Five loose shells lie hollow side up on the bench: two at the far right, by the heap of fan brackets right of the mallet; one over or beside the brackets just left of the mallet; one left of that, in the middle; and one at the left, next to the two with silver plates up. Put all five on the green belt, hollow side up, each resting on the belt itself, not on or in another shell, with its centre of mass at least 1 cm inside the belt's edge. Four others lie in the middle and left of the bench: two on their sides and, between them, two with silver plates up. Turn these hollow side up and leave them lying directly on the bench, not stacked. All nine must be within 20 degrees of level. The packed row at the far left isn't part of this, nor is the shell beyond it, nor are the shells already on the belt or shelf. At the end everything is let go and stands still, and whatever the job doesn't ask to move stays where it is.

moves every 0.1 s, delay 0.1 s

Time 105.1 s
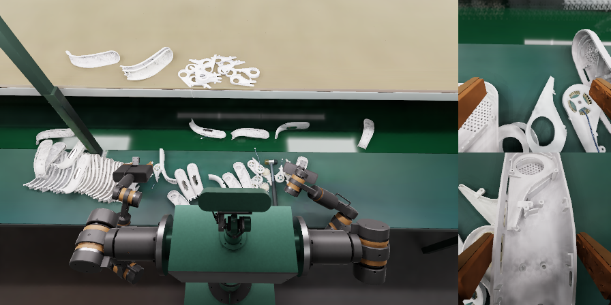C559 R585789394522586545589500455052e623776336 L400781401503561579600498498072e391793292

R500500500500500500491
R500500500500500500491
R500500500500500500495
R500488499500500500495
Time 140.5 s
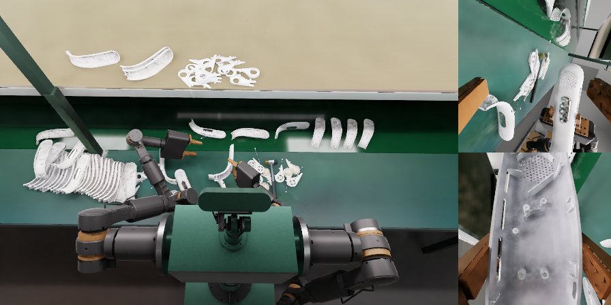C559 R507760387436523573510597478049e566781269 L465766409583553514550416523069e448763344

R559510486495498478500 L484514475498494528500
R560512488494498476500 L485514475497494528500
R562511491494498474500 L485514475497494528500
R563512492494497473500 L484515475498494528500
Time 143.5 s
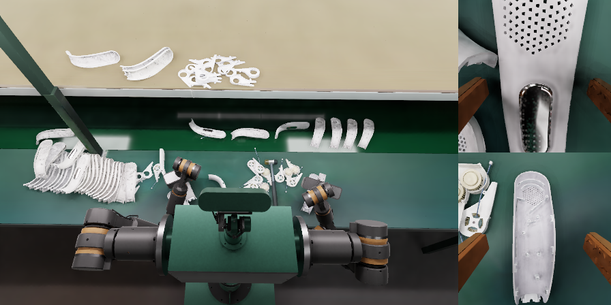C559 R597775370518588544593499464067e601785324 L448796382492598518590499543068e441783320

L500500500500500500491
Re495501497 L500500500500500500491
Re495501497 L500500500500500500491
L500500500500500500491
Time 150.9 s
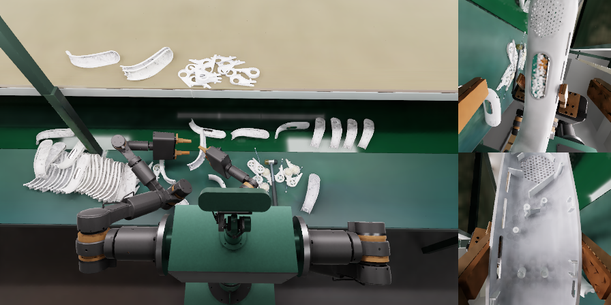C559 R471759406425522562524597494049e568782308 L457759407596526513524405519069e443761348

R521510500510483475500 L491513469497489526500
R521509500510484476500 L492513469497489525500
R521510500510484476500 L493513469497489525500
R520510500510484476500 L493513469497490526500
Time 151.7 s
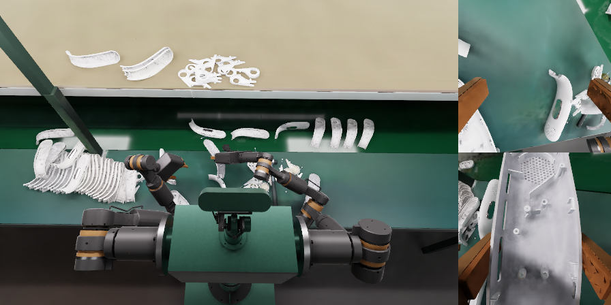C559 R489770403435568534574548546049e593766351 L448770380534589532575454548069e453772328

R519511499509484476500 L494516467496490526500
R519512499509483476500 L493516468496491526500
R520516500509484476500 L492518468496491526500
R520520500509484477500e493487509 L492520469496490526500e499513460
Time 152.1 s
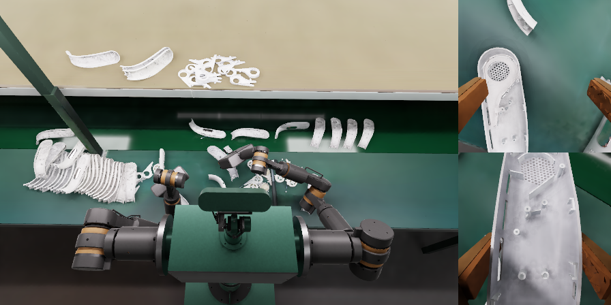C559 R497777402455584530571513569049e594757360 L444777366493595530577487562069e448780317

R512526500505490486500e495503497 L495523480498494517500e506509454
R503529499502497495500 L500526489498498506500
R501524499 L499516495
R501516499 L499505497e509497485
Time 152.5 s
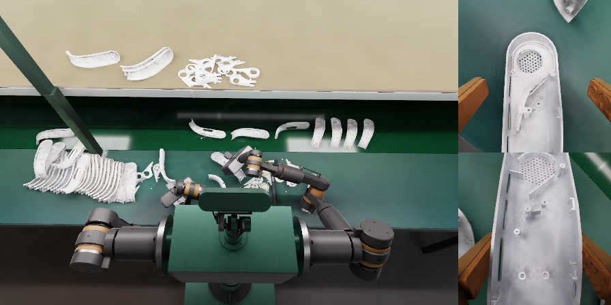C559 R500788401464588531566500575049e593757360 L443786361476594526574500567069e448783304

R501508500499500500518 Le513494487
R501502500499500500518 L501501498
R500500500500500500511
hold
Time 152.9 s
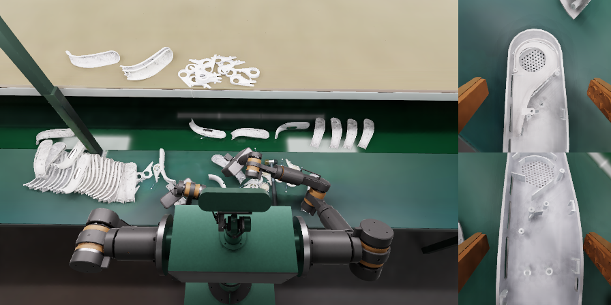C559 R501789401464588531566501575067e594758359 L443786361476593526574500567069e450783301

hold
hold
R500491500 L500505500
R500482500 L500511500
R499475501 L500513499
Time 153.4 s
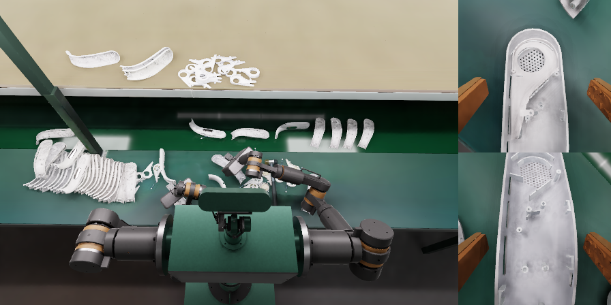C559 R501786402465588531566500575067e593757360 L443788361477593527575500567069e450783298

R499473500 L500513498e503499481
R499474500 L500513498500499500500e505498480
R499476500 L500513497
R499487501 L500508499500500499495
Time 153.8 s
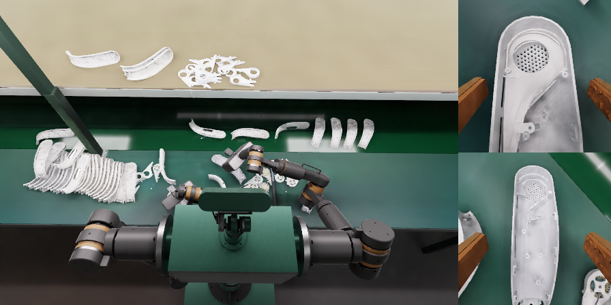C559 R501776402465588531566500575067e591753363 L443793361476593527574499567069e450783293

R499496501e494504496 L500502500500500500495
Re495506495 L500500500500500500491e506497496
R499500498 L500500500500500500491e506497496
L500501499499500500491
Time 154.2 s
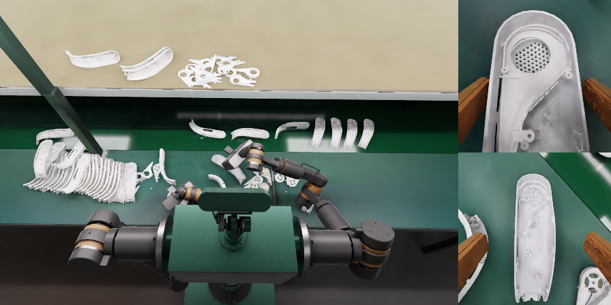C559 R501774402464588531566500575067e590752363 L443794361477593527574499567060e450783291

L500500500500500500491
L500500500500500500491
L500500500500500500491
L500500500500500500495
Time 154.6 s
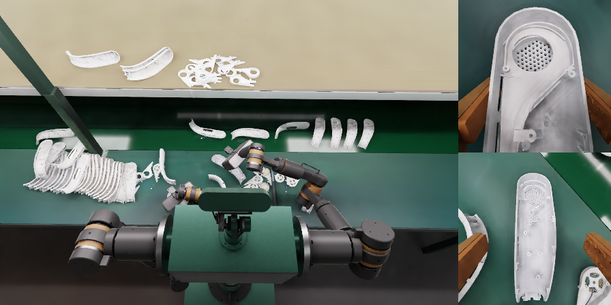C559 R501774402464588531566500575067e590752363 L443794361477594527574499568051e450783290

L500500500500500500495
L500500500500500500495
R498503491498503498495 L500487500500500500505
R496505482496507496495 L500474500
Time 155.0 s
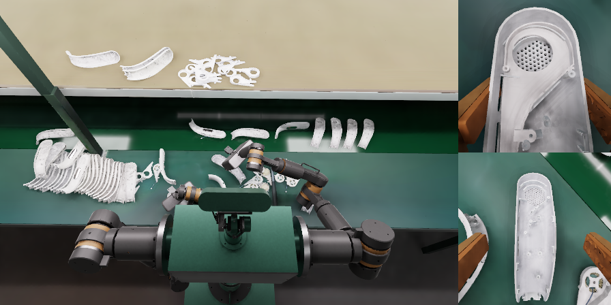C559 R501775401465589531567500574066e588753362 L443793360476594526574500568051e451782292

R492508468492511494491 L499466514502500500500
R490510459490514492491e457507480 L497462527504500500500
R488510455490514492491e453509475 L495475545507500499500e514485534
R487511454489515492491 L494490558509501499500e508489525
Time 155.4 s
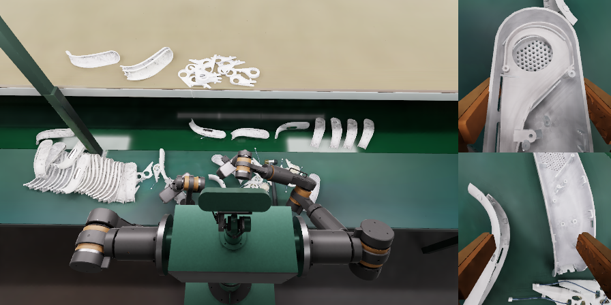C559 R498779385482595524581501558054e574754357 L441779372477592532574496567051e456778306

R491508464491512493491 L493500553507500500500
R493505474494508495491 L493502547507500501500
R496503487497504498491 L493504550506500500500
R498501496499500500493 L492505554505501500500
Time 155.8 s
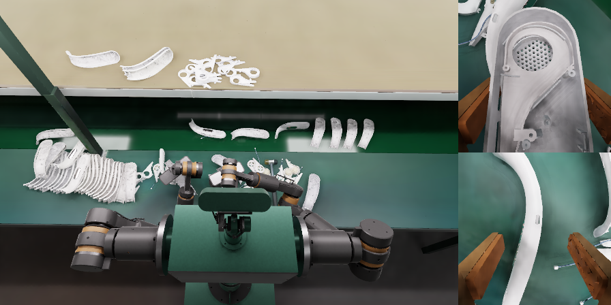C559 R495782375491598516588500547043e564755351 L440780391477589540575490565051e457775314

L491505559504501500500
Re497503496 L490506563
Re497503495 L490505564500500501500
L490504565498500501500
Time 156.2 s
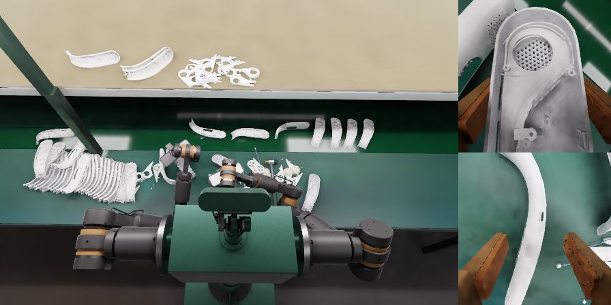C559 R495782374492598516588500547038e563755350 L437783416478587544576487564051e454771327

L491503559496500500500
L491502553495500500500
L491502551495501500500
L491502551494501501500
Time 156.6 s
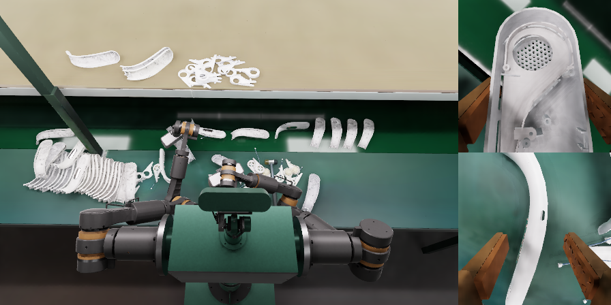C559 R495782374492598516588500547038e563755349 L434786440478590538577492563051e447761347

L491503552493500501500
L491504554493500501500
L491509541496500501500
L492513526497500500500
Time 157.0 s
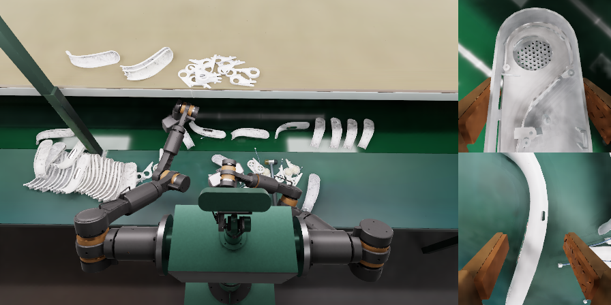C559 R495782374491598516588500547038e563755349 L432790462478593530577498563051e437745366

L497514512
L497511503
L499506500501500501516
L500502500500500500516
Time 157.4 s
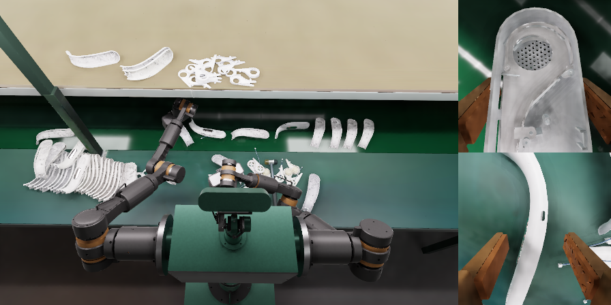C559 R495782374491598516588500547038e563756349 L430795466478594527577500563054e433738371

L501501499500500500509
hold
hold
hold
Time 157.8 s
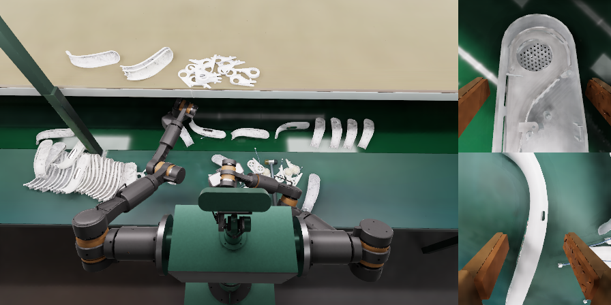C559 R495782374492598516588500547038e563756349 L430795466477593528577500563067e433738371

hold
R499506500 L500489500
R499511500 L500477500
R499513499 L498470487502502499500
R497513498 L497467473505503499500
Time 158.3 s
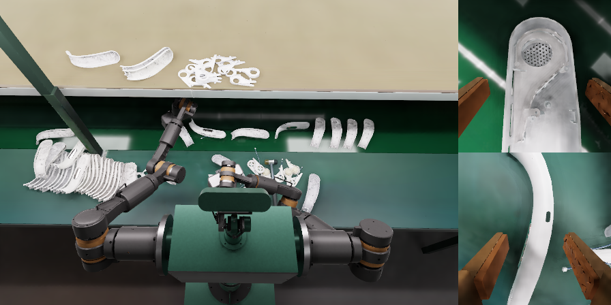C559 R494785374491598516588500547038e563756348 L430789465478593528577499563067e434740370

R492506495 L498482462506504499500
R489499493 L497492457506505498500
R487495492500500500495 L497498456505504498495
R488494492500500500495 L496498458504504499495
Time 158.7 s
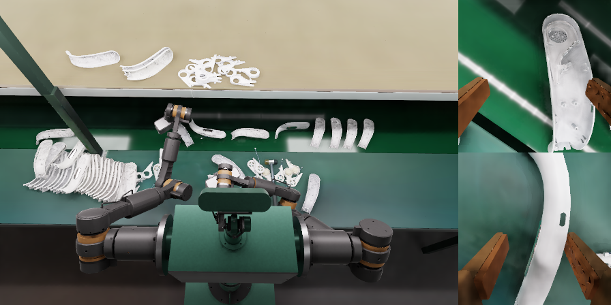C559 R491787372492598515588500547037e561757347 L428780450481591538581493558066e440755358

R487495492500500500491 L496497451501505498491
R486497492500500500491 L495495443499506498491
R487501492500500500491 L495496444496506498491
R487504493500500500491 L495496448492506498491
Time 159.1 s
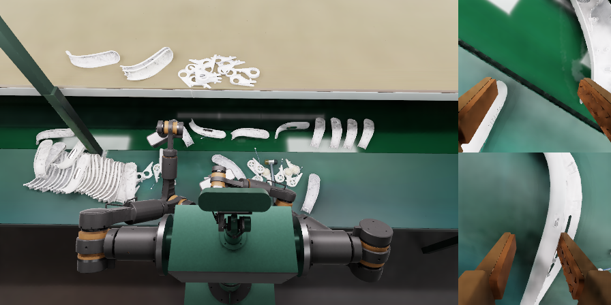C559 R486785369492598515588500548026e557755345 L425777428486591539586491551054e444765346

R487506493500500500491 L496495456491505499491
R487506493500500500495 L496495462491504499491
R488507493 L495499459489504499491
R488507493 L494501453487505499494
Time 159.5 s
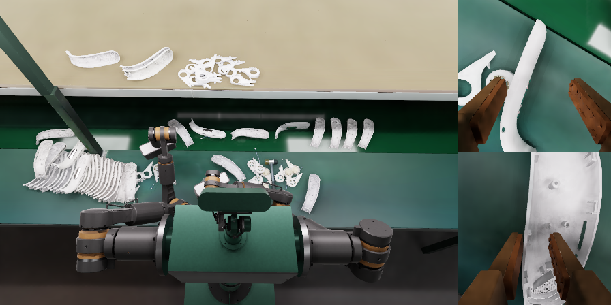C559 R480788366492598515588500548017e553754343 L423776409491596526589496545041e445767343

R493504496 L496512470492503499500
R498501499 L499522490
L500515496
L500505497
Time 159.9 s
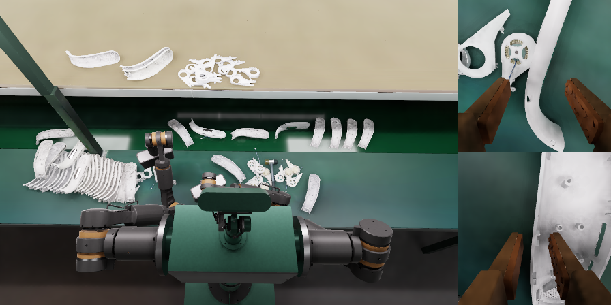C559 R478789365492598515588500548017e551753342 L422781398492598518591500541037e445769340

hold
hold
R501489500 L501506500
R502477500500501500500 L501512500
R520475507503505501500 L506511502
